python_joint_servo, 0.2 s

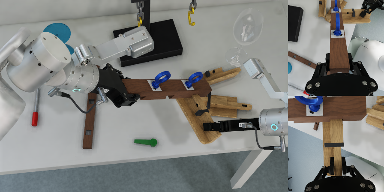R joints 84 66 -92 -103 130 46 -7, 450 -126 158, 26 70 -67, 31 -71 -63, 14. L joints -106 42 85 -90 -63 65 -47, 480 64 308, 23 -53 -82, -92 -39 -1, 34. Camera 93 53 1040, 45 -2 -89, -5 -100 0
right.servo_j([1.461, 1.150, -1.599, -1.796, 2.271, 0.800, -0.129])
right.gripper.move(0.014)
left.servo_j([-1.852, 0.736, 1.482, -1.572, -1.106, 1.129, -0.814])
left.gripper.move(0.034)

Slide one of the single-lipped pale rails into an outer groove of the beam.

right.servo_j([1.464, 1.132, -1.599, -1.778, 2.273, 0.804, -0.131])
right.gripper.move(0.000)
left.gripper.move(0.000)
